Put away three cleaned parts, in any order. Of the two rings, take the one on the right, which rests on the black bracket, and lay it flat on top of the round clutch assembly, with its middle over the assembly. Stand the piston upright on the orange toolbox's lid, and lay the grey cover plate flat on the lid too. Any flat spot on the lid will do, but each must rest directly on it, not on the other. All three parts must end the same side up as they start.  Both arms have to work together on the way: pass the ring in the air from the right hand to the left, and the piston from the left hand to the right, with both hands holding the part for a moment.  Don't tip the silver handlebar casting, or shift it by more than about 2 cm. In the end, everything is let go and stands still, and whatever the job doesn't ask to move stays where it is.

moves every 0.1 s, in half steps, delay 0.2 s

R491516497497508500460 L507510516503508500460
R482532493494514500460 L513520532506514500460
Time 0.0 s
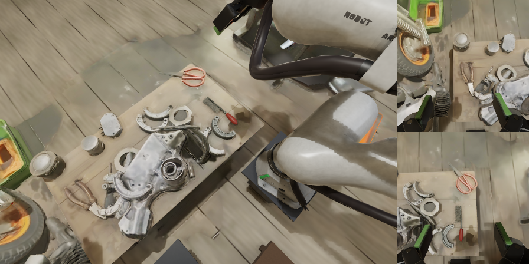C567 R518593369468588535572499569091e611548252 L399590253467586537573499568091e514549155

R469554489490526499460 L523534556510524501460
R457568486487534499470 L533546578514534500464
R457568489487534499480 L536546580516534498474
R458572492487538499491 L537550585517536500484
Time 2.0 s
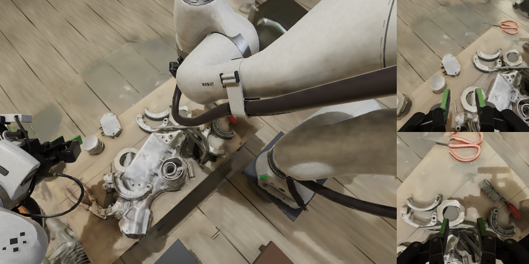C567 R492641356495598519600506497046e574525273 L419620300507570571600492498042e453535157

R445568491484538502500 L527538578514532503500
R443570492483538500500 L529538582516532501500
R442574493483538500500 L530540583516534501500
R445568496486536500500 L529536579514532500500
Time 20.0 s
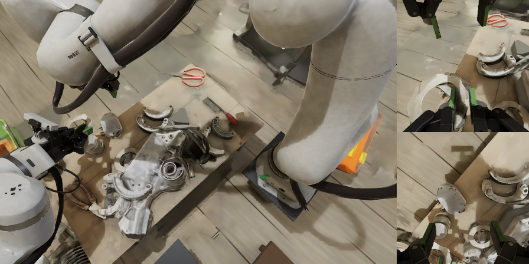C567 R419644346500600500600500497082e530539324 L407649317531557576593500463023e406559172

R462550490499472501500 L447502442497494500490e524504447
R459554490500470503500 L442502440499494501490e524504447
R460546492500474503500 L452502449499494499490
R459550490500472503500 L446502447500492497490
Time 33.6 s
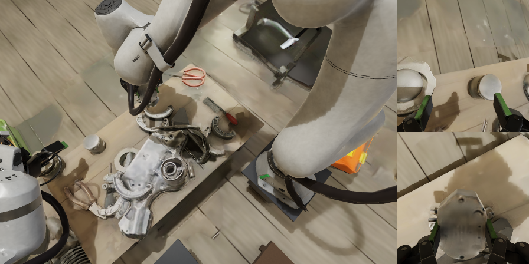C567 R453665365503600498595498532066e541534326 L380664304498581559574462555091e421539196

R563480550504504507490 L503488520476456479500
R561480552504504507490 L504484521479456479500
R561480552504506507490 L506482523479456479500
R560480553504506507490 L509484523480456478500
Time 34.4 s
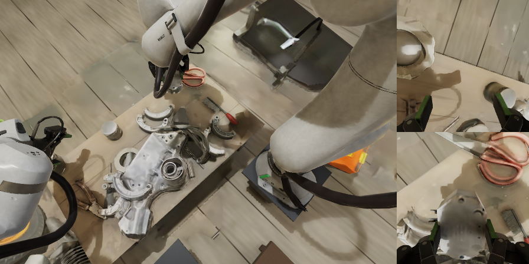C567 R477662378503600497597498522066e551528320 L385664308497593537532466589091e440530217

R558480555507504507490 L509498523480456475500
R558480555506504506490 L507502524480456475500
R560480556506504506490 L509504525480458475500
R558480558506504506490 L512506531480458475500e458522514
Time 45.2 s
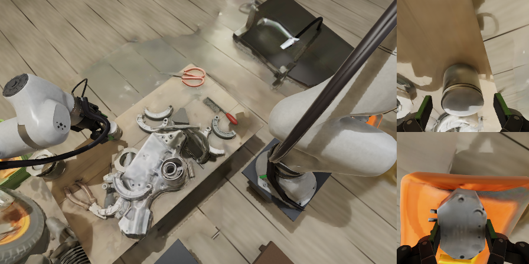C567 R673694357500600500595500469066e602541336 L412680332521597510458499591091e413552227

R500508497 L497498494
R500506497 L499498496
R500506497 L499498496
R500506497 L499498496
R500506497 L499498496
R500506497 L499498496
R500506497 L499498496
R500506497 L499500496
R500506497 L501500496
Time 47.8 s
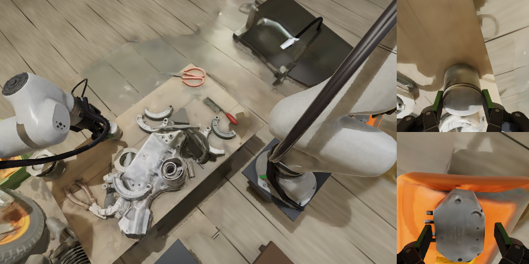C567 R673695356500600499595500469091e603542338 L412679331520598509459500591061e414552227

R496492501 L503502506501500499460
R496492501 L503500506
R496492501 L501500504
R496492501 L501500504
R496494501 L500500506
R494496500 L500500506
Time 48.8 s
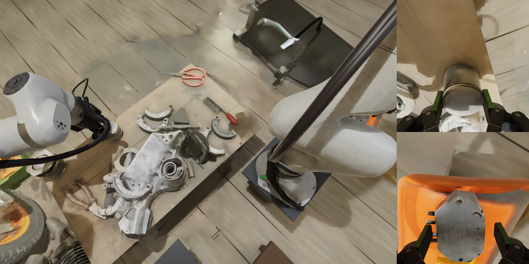C567 R673694357500600501595500469091e602540336 L412679331520598510459499591061e414551227

R484396504499494501500 L501408499e517464463
R459400524503486503500 L506394494e525456457
R437418541506478503500 L508394489
R437448536506480503500 L508420483494502503490
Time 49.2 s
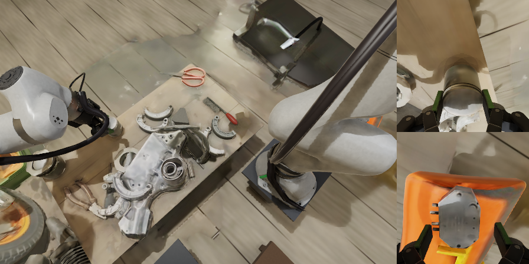C567 R674683358501600502597500474091e598536331 L413671335521597512458498591061e415549225

R432466537504476504500 L525438488493502501490
R432474540504470504500 L542450494493502501490
R442480536503472503500 L541460495
R440478544504466501500 L548460500
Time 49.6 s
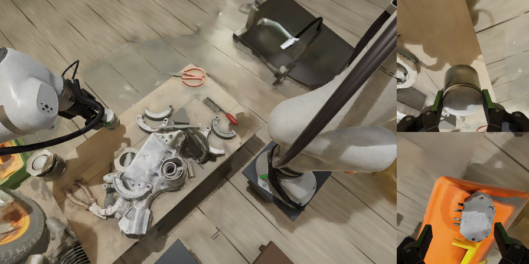C567 R665676365499600507599502486091e592530323 L416661336521597512458498591061e419545223

R435476549507464501500 L552460501
R444478543504468501500 L547466498
R438476546507466501500 L551462500
R435476549507464501500 L552460501494500503490
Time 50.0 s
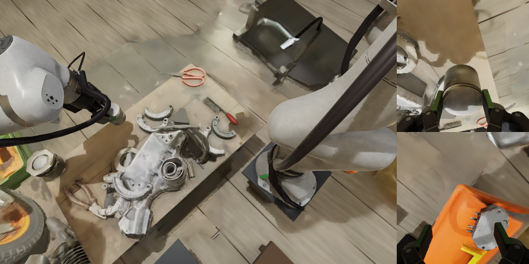C567 R656673373497599511600503503091e589528319 L423656339521597512458498591061e421543223

R442480541506468503500 L544464498
R438478546506466503500 L540466497494500503490
R434476550509464503500 L535470495494500503490
R442480544509468503500 L528474494494500503490
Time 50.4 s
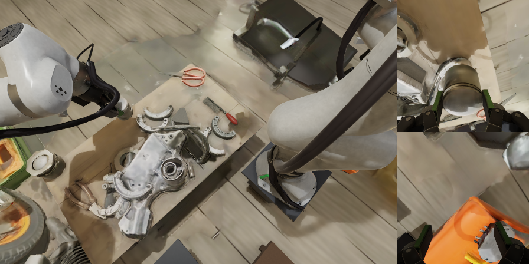C567 R648670380495599514598503520091e586526316 L431651342521597512458498591061e424541224

R437480550509468503500 L518480490494502503490
R434480550507466504500 L510486487494502503490
R441482546507470504500 L503490486
R444482543507472504500 L500492486
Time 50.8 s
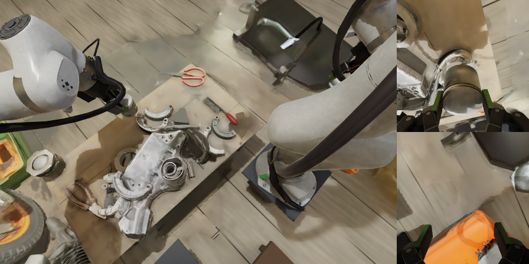C567 R640667387492598517593501537091e584525314 L434649343521597512458498591061e426540225

R451484539506474503500 L500492486
R456486536504476504500 L500492486
R461488531503480503500 L500492489e497498492
R468492530503484503500 L500492492e496500493
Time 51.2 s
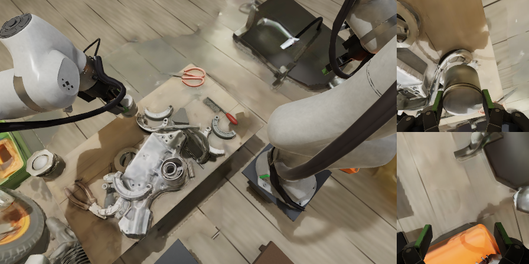C567 R632664393488597520587500549091e582525313 L435649342521597510459499591061e427540225

R479494521500490503500 L497494494
R482496519500492503500 L493500496
R485496519500492503500 L491504497
R483496520500492503500 L496504499
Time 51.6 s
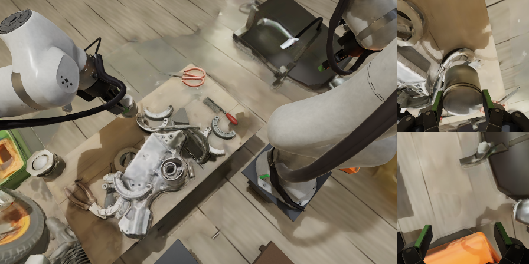C567 R629663395487597521584500555091e582525312 L435647341521597509458500591061e427540224

R482494521500490503500 L500504500
R482494524500490503500 L504504501
R485496521500492503500 L504506501
R490498518 L504506501
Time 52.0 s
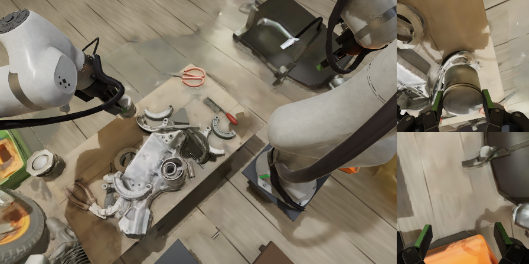C567 R627662397486597521581499559091e581524312 L434647341520598509459500591061e427540224

R494500514 L504506501
R496500513 L503504503
R496500513
R497500511
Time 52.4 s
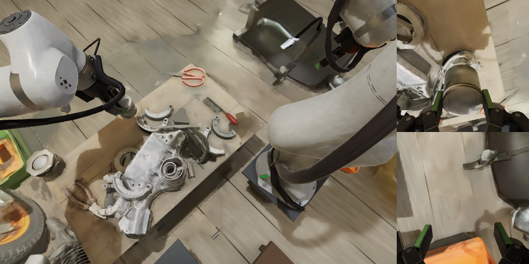C567 R626662398486597521580499560091e581524312 L434648341520598509459500591061e426540224

R499502510
R501504507 L500498503
R504506501 L499498504
R506508500 L499498504
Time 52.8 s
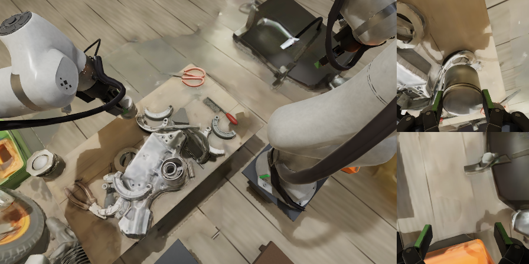C567 R625661399484596521579499561091e581525312 L435648341520598509459500591061e426540224

R504506499 L497498503
R503504500 L497498503
L497498503
hold
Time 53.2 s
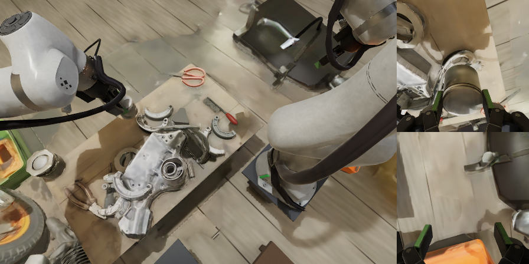C567 R625662399484597520579500561091e581525313 L435648341520598509459500591061e426540224

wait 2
R487498504501500501500e499500499
R456498522503492503500e493500501
R403498545504480507500e484500507
R342498566509466511500e475500512
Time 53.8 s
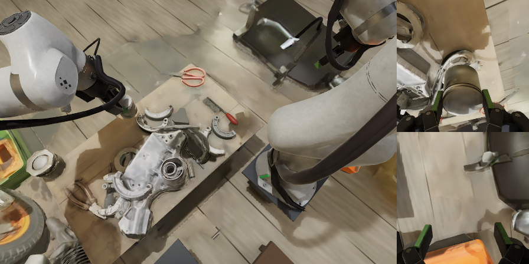C567 R624662400484596521579500561091e580525314 L434648341520597509459500591061e426540224

R279496579510452515500e465500516
R225496574513440518500e456502519
R295498548510454513500e466502514
R268498530510448515500e462502513
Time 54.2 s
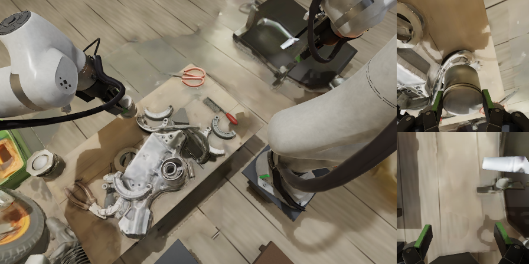C567 R595661411472594520566504575091e577525316 L434648341520597509459500591061e426540224

R231496508511440520500e455502512
R291496502510452515500e463502509
R244494478511444517500e455502506
R208492440511436523500e446502500
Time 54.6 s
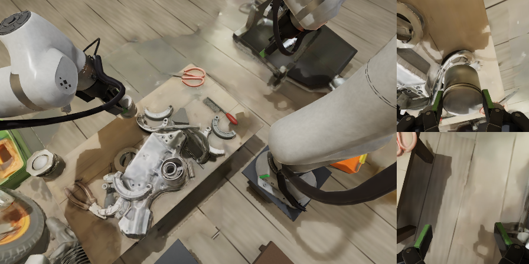C567 R556660414458589515544506589091e570525317 L434648341520597509459500591061e426540224

R275496447510450518500e458502500
R246494410509444520500e452502495
R235492373509440523500e448504490
R303494398507452518500e460502492
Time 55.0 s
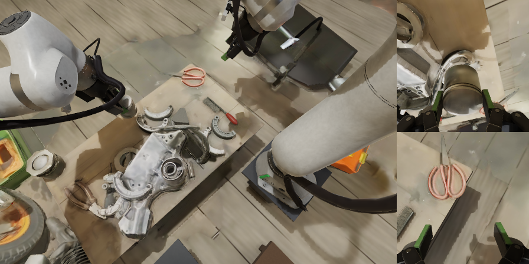C567 R516658406446584505518506598091e563525316 L434648341520597509459500591061e426540224

R290492363507448518500e456502485
R292490335507446521500e457502481
R285486299506442525500e455502475
R353494350506458517500e467502482
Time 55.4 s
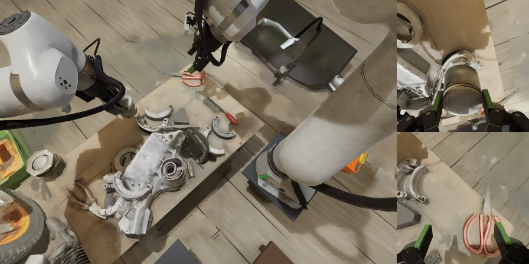C567 R479656385436576490491505599091e557525314 L434648341520597509459500591061e426540224

R379496352504462516500e472502480
R404496369504468516500e476502482
R417496376504470516500e480502483
R441500403504476510500e484502487
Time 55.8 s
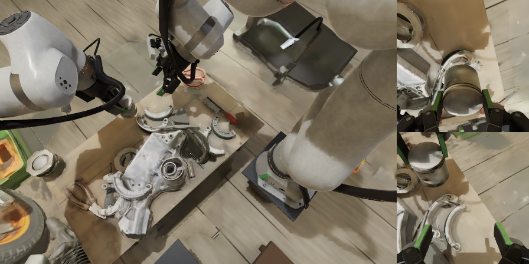C567 R454653358432569475469504595091e552526310 L434648341520597509459500591061e426540224

R471504446506486506500e490502493
R494508483506492503500
R507508504504498501500
R510510507
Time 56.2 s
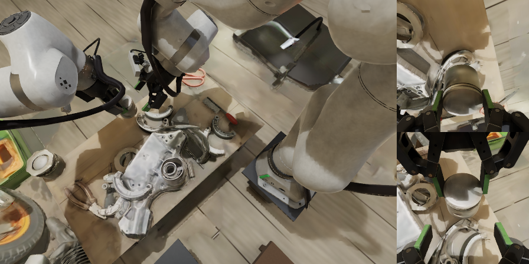C567 R446652345432566469460502592091e550526308 L434648341520597509459500591061e426540224

R510510507
R510510507
R510510507
R507508504
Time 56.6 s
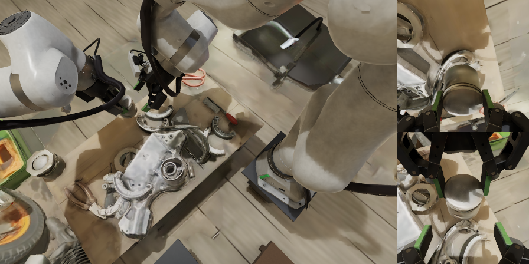C567 R446652346432566469460501592091e549526308 L434648341520597509459500591061e426540224

R506504500
R503502497
R501500496
R501500496
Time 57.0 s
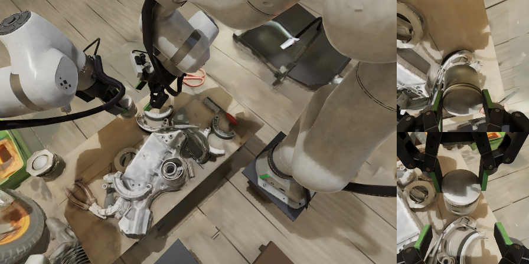C567 R447653347432567469460501591091e549526309 L434648341520597509459500591061e426540224

hold
hold
hold
hold
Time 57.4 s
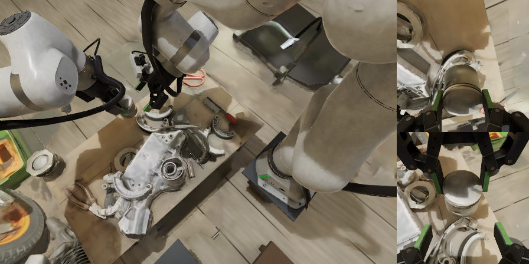C567 R447653346432567470460501591091e549526309 L434648341520597509459500591061e426540224

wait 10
R493500496
R484502493
R467508488
R455512483
R456514488
R452518489
R453522493
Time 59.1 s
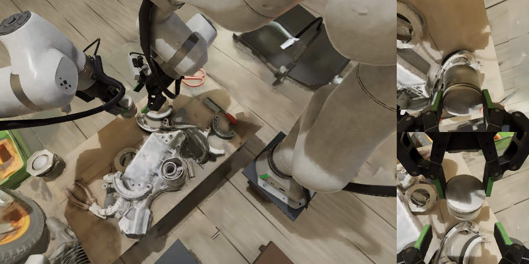C567 R444653344431566470460501592091e548526308 L434648341520597509459500591061e426540224

R453522496
R456520496
R459520499
R462518499
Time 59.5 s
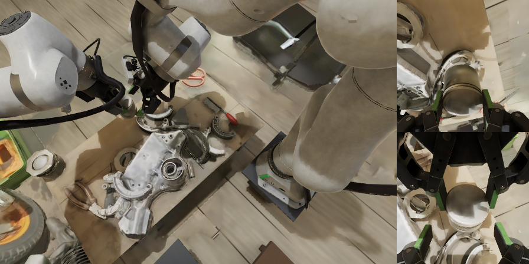C567 R440653342431566470460500592091e546527308 L434648341520597509459500591061e426540224

R465518499
R465516499
R466516497
R470516499
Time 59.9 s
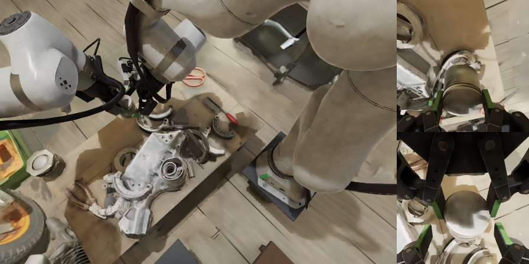C567 R437654341431566470460500591091e544528309 L434648341520597509459500591061e426540224

R475516500
R477516503
R480514503
R482514504500500497460
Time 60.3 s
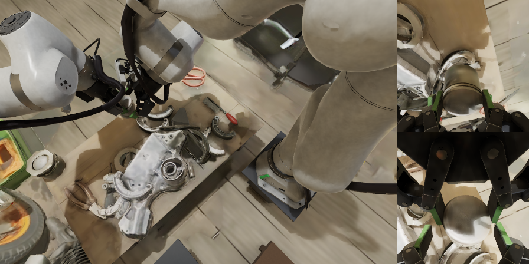C567 R436654340431566470459500591091e543528309 L434648341520598509459500591061e426540224

R483514503500500497460
R489510503500500497460
R494506503499500499460
R499502504500500500460
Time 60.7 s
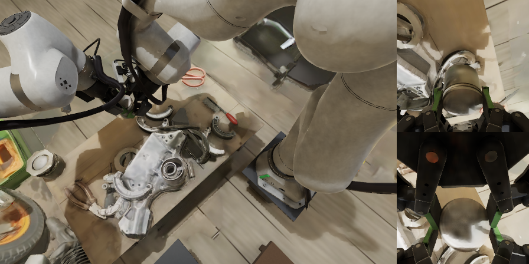C567 R434656340432567470459500591066e541529309 L434648341520598509459500591061e426540224

R501498504500502500460 L504498501
R504498504500502500460 L506498500
R504498504499502499460 L506498500
R504498504 L506498500
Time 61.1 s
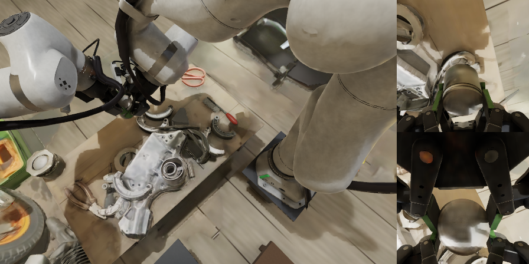C567 R433656340432567469459500591064e540529309 L434648341520598509459500591061e426540224

R504498504 L506498500
R503498503 L506498500
R503498503 L506498500
R503498503 L506498500
R503498503 L506498500
R503498503 L506498500
R503498503 L506498500
R503498503 L506498500
R503498503 L506498500
R503498503 L506498500
R503498503 L506498500
R503498503 L506498500
R503498503 L506498500
R503498503 L506498500500500500530
R503498503 L506498500500500500530
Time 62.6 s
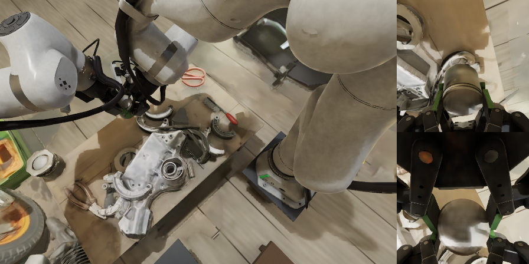C567 R433656340432567469459500591064e540529309 L434648341520598510459500591061e426540224

R503498503 L506498500500500500530
R503496500 L501500499500498500522
R500492497 L493504496499498499513
R499492496 L491506497
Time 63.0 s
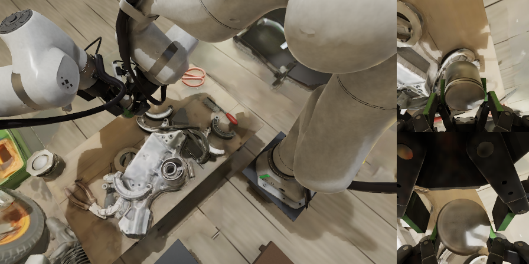C567 R434657341433567470460501592064e539529310 L435647342520598510460499592087e426540224

R499492496 L491506497
R500492494 L491506497
R500494494 L496504499
R501494496
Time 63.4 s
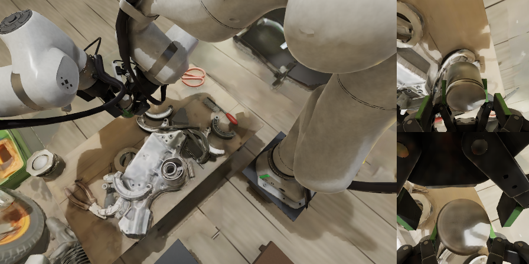C567 R433657341432567470460501592064e539529310 L434648341520598510459499591091e427540224

R501494496
R503494497 L504502501
R503496497 L504502501
R506498497 L500482500
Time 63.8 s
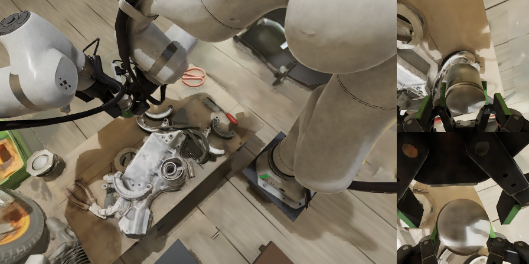C567 R433656341432567470459500591064e540529309 L434648341520598510459499591091e426540224

R508500500 L496462499
R527502507 L484438493497500506500
R543502514 L473418485493500513500
R564500524 L463428475486498526500
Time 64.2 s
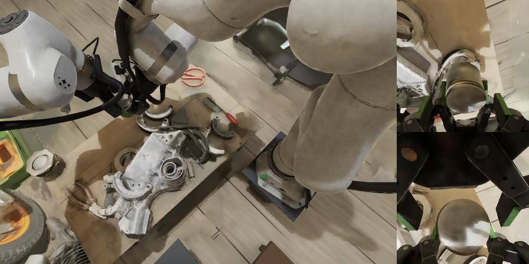C567 R433656341432567470459500591064e540529309 L434646341521597510458500591091e427539223

R575498529 L460442469479496538500
R582496531 L460460464476494547500
R584494529497498506490 L459468465474492553500
R581492526499496507490 L454472466472490557500
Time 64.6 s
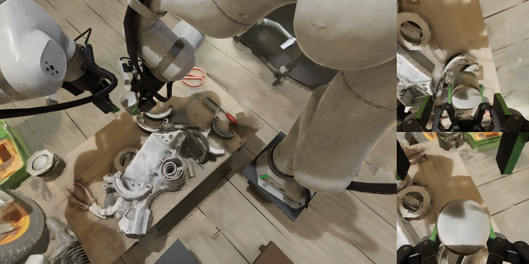C567 R441657346434569471461501592064e543528310 L430638338511599504457501590091e433535222

R575492521500496506490 L452472469474490555500
R557492514500494506490 L459474479482492544500e520498517
R541492507501494507490 L457474481482492544500e504504518
R530494501501494507490 L456474479482490541500
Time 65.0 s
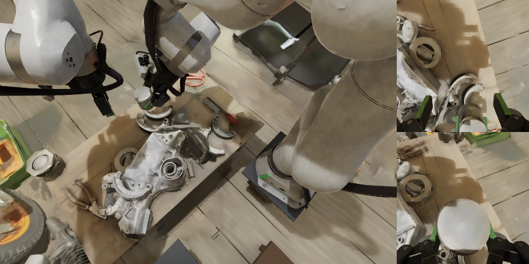C567 R451657350433569471461502592064e548527310 L426636333488599491454502589091e440533225

R523496500501496507490 L463480486486490534500
R516496498500496506490 L472482492487492530500
R511496500500496506490 L472484495489492528500e473522524
R508496500500496506490 L472484495487494530500e463526526
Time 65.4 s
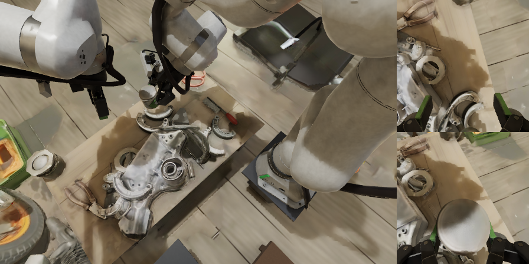C567 R454656350433568471461502592064e550526310 L422634329473595483451502587091e441533226

R508496500500496506490 L475486497489494526500
R510496501500496506490 L482490504493494518500
R510496501501496504490 L482488504493494518500
R507496501 L480484503493494521500e466530526
